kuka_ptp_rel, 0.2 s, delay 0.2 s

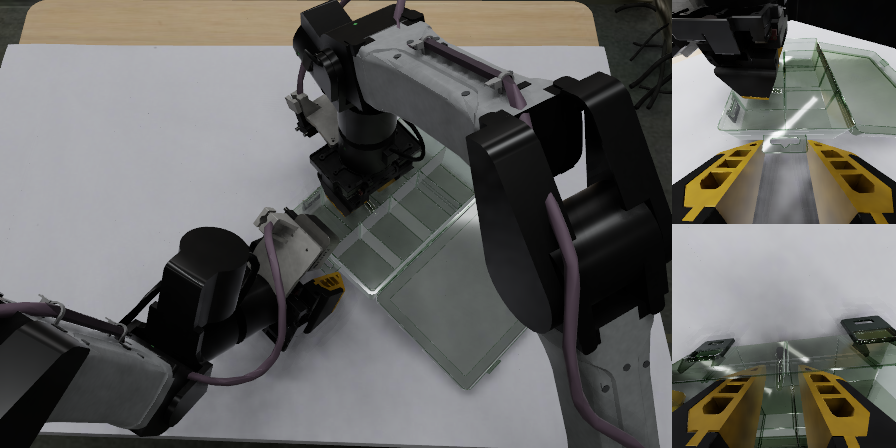R joints 29 129 99 -60 0 -9, 370 -19 18, -1 0 -100, 63 -78 -1, 31. L joints -29 93 13 47 14 8, 272 33 31, 60 -61 -52, -71 -70 0, 40. Camera -1 0 706, 43 2 -90, 1 -100 -1

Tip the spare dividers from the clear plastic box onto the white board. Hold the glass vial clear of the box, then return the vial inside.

R: PTP_REL {A1 -0.01, A2 0.00, A3 0.07, A4 -0.03, A5 0.00, A6 -0.01}
R: GRIP(29.7)
L: PTP_REL {A1 0.07, A2 0.29, A3 -0.19, A4 0.55, A5 0.10, A6 -0.03}
L: GRIP(25.2)
